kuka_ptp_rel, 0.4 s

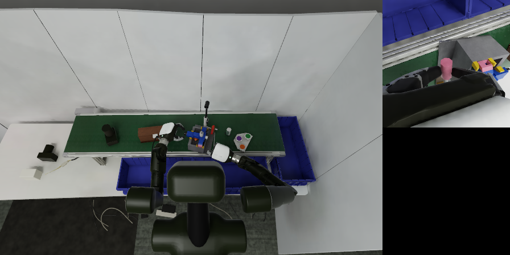R joints -12 -43 44 -10 -91 -11 -21, 353 -103 97, 53 26 -81, 11 92 37, 15, tips -4 128 169, -7 163 174, -15 118 112, -34 121 109, -54 124 107. L joints -12 0 2 -5 55 2 -30, 465 81 132, 14 -72 -68, 96 -6 26, 37, tips 6 124 169, 8 182 172, 20 125 109, 38 127 108, 58 129 106. Camera -161 9 1270, 51 2 -86, -1 -100 -2

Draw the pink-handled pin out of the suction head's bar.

R: PTP_REL {A1 -8.72, A2 -0.87, A3 7.14, A4 14.48, A5 1.39, A6 -0.53, A7 -7.85}
R: GRIP(0.0)
L: PTP_REL {A1 4.76, A2 1.88, A3 1.13, A4 1.36, A5 3.75, A6 -5.28, A7 12.68}
L: GRIP(46.3)
L: SET_index({index_x 0.1, index_y 1.0, index_z 0.2})
